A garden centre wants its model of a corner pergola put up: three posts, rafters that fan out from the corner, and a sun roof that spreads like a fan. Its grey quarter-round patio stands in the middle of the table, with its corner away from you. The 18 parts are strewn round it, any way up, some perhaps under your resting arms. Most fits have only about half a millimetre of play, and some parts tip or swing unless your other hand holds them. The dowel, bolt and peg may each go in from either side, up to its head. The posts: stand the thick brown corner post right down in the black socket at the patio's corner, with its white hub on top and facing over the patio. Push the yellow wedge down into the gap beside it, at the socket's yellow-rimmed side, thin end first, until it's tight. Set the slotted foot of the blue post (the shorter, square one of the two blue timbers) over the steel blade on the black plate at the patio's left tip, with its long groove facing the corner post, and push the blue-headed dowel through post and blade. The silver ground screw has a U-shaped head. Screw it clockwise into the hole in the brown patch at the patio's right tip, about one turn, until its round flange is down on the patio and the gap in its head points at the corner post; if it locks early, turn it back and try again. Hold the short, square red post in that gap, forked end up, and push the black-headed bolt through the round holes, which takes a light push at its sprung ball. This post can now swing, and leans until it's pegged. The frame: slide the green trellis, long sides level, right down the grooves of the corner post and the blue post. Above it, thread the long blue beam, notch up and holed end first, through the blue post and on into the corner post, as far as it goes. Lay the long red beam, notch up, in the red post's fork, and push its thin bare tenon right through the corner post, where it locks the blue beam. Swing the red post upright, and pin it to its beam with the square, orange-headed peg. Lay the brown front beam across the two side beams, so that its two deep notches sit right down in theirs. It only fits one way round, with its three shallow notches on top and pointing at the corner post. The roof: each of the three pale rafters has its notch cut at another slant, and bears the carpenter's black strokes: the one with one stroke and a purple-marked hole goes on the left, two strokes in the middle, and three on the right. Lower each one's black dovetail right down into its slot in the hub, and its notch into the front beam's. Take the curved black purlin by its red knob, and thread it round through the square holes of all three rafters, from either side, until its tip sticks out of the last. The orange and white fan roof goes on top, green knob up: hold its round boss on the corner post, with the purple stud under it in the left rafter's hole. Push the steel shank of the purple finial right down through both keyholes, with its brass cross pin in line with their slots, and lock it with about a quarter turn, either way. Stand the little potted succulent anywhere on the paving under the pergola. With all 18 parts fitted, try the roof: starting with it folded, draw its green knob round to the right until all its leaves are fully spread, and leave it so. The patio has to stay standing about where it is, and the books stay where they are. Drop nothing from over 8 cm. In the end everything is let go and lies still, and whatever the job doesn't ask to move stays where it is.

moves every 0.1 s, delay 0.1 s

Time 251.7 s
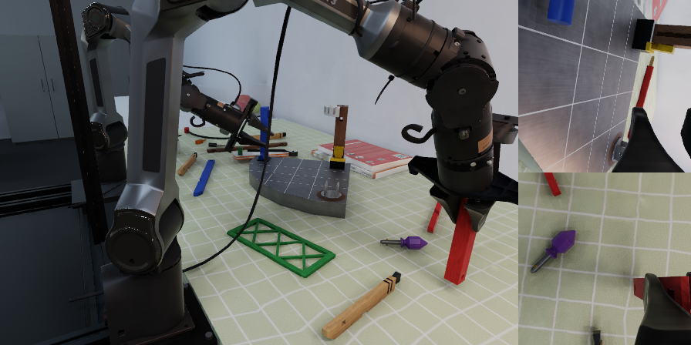C520 R571561359539587529558501418019 L508554466588548505548412499027

R500491498 L482510529515504509500
R500491498 L480511531516504510500
R500492498 L482509527514504509500
R501494498 L480510527513505510500
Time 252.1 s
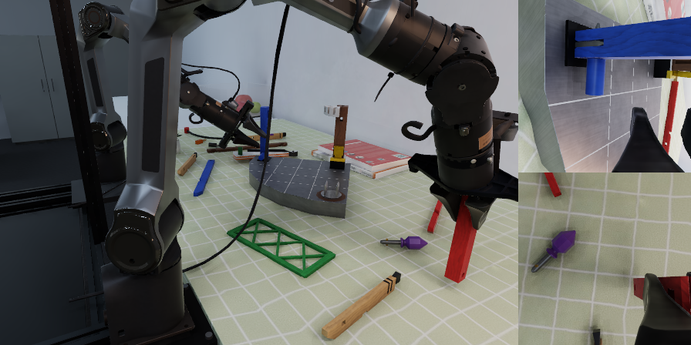C520 R571560359540587528558500418019 L504558476583555511556419483027

R500497499 L477512529514505512500
L479510524512505510500
L477511524513507511500
L474512527512506512500
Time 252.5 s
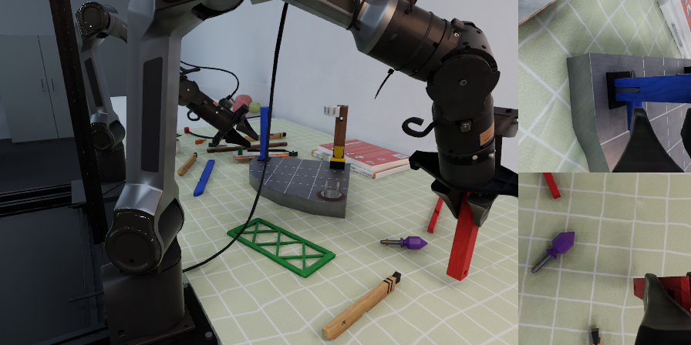C520 R571559359540587528558500418019 L498561485577562516563429470027

L478509522511506511500
L477510523511508512500
L475510526513509513500
L479508520509507510500
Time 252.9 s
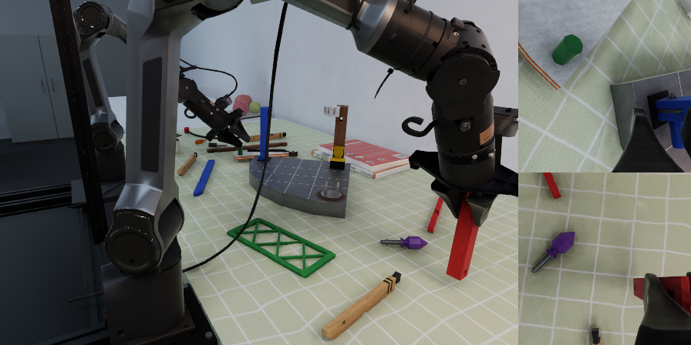C520 R571559359540587528558500418019 L492565493570569519569442457027

L479508521510509512500
L478509526510511514500
L476509532511514516500
L479506534511516515500
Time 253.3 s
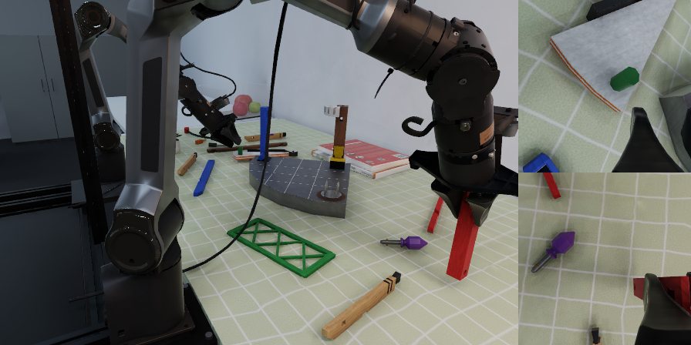C520 R571559359540587528558500418019 L485568502561576522572459444027

L482505535510517514500
L483506536509518515500
L488505523505513510500
L487504523504513510500
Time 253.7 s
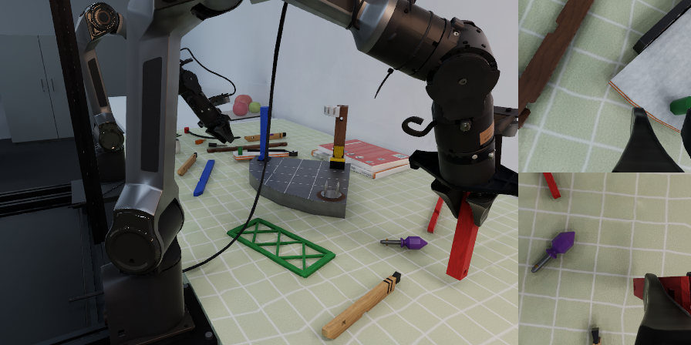C520 R571559359540587528558500418019 L479570514553582521565477428027

L485504528504515510500
L487503524503513509500
L485503525504514509500
L482503528503515509500
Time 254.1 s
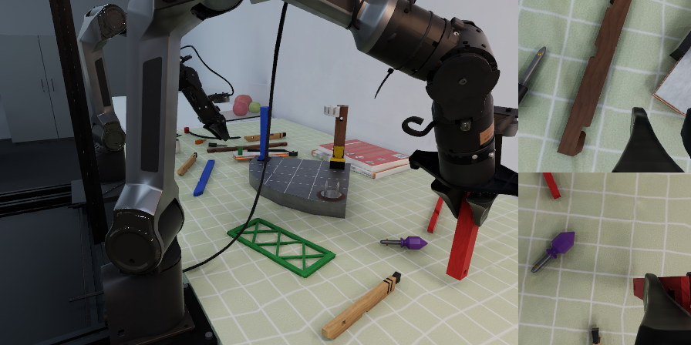C520 R571559359540587528558500418019 L475571523548586519556486418027

L483503525503514508500
L480502526502515507500
L478502525501516507500
L478502525501516507500
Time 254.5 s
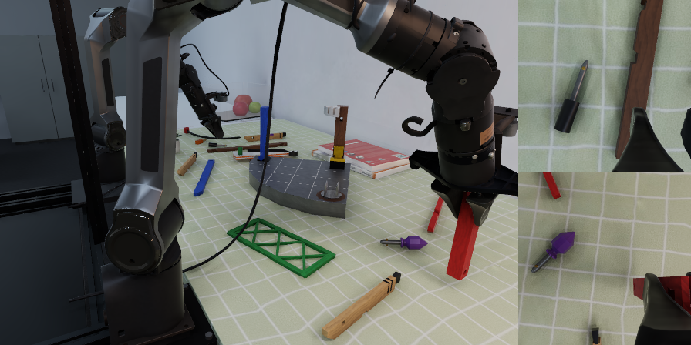C520 R571559359540587528558500418019 L469572532543589515544494410027

L485502515500511505500
L487502510500509503500
L487502509499508503500
L487501509499508502500
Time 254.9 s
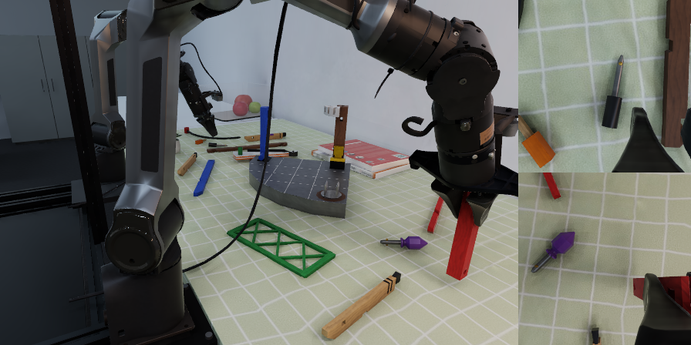C520 R571559359540587528558500418019 L463572539540591512533498406027

L488501508499507502500
L490501505499506502500
L492501504499505501500
L493501503499504501500
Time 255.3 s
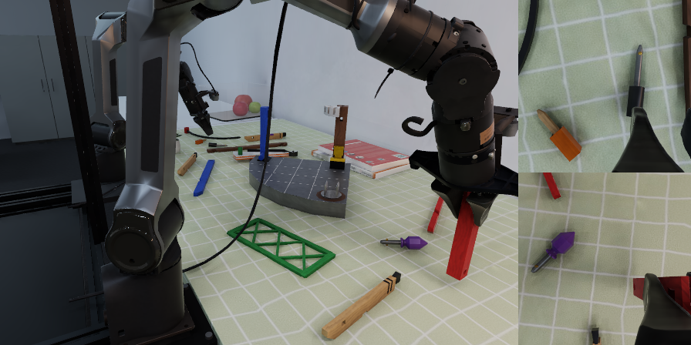C520 R571559359540587528558500418019 L459572543539591510526500403027

L494501503499504501500
L494501503499504501500
L495501502499504501500
L497501500498503501500
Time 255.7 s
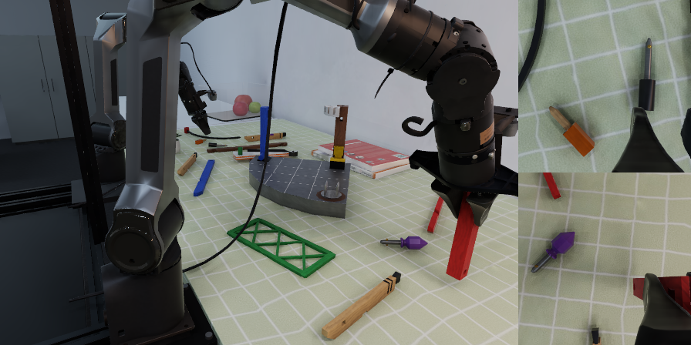C520 R571559359540587528558500418019 L457572545539592510522501403027

L499501499
L499501498
L499501497
L500501497
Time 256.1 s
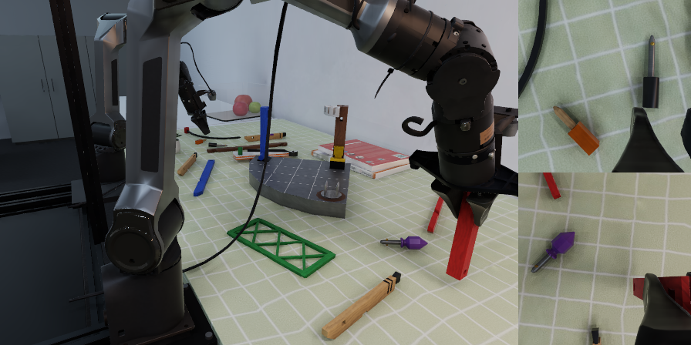C520 R571559359540587528558500418019 L456572545538592509521500402027

L500501497
L500501497
L500501497
L500501497
L500501497
L500501497
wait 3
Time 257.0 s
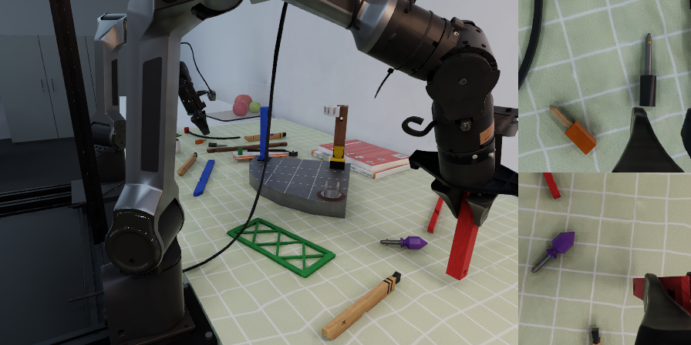C520 R571559358540587528558500418019 L456572545538592507520499402027

L504509500
L506517500500500499500
L508521500
L507515500
L507513499
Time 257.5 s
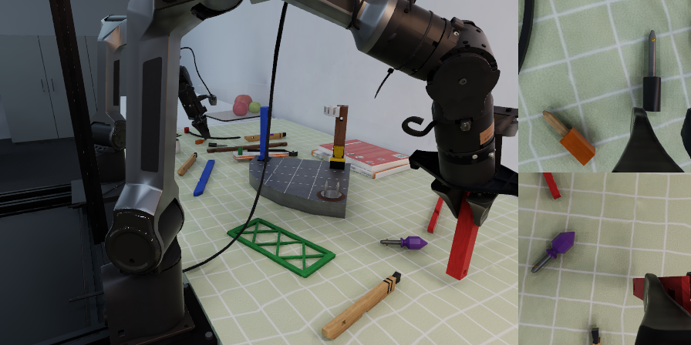C520 R571559358540587528558500418019 L457576545538592506520498402027

L506512499500499499500
L506512499
L505512499
L504509499
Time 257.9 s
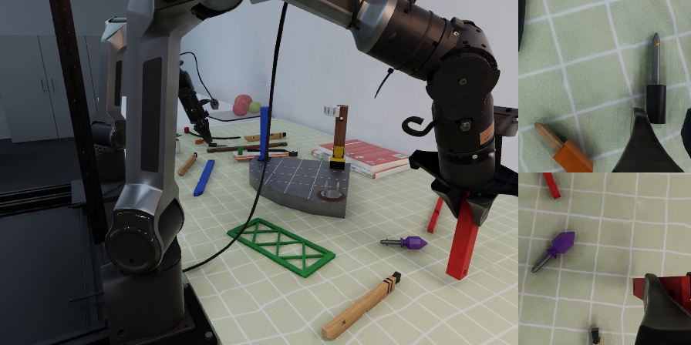C520 R571559358540587528558500418019 L458580545539592506520498402027

L504508499
L505508499
L505510499
L504508499
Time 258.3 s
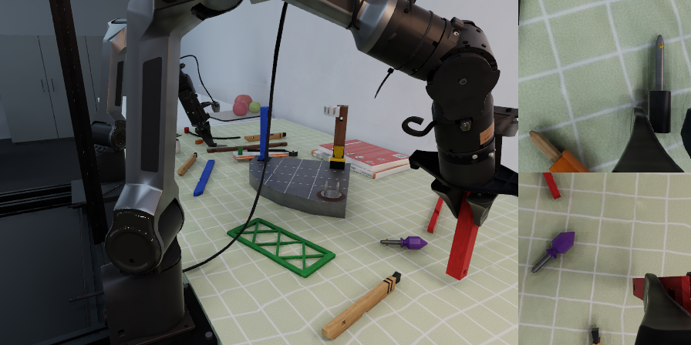C520 R571559358540587528558500418019 L459582545539592506520498402027

L503506499
L502503499
L502502499
L502502499
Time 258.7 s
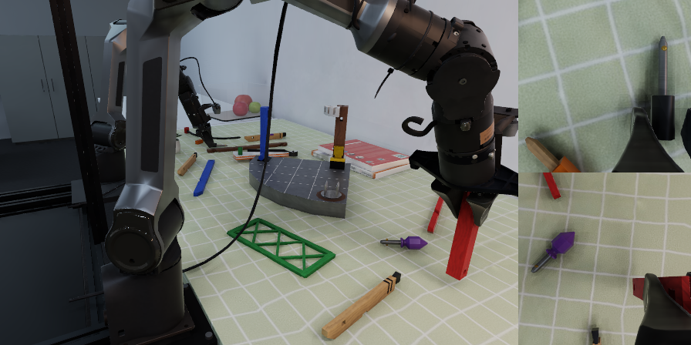C520 R571559358540587528558500418019 L460584545539592506520498402027

L502502498
L502502499
L502502499
L501502499
L501502499
L502502499
L501502499
L501502499
L501502499
L501502499500499499473
L502502499500499499473
L501502499500499499487
L500501499500499500487
